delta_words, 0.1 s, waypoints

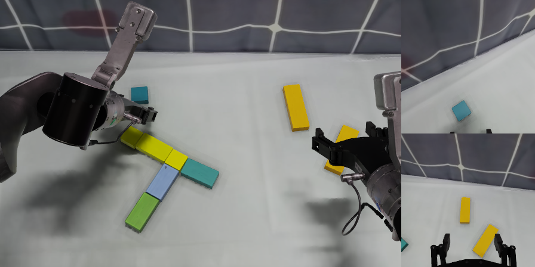R 214 693 345, -13 60 79, 99 2 15, 71. L -116 793 448, 17 84 51, 91 6 -40, 51. Camera 852, 0 90 45, 100 0 0

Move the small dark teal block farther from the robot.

L right 3 away 1 ccw 5 tipright 1 open 1
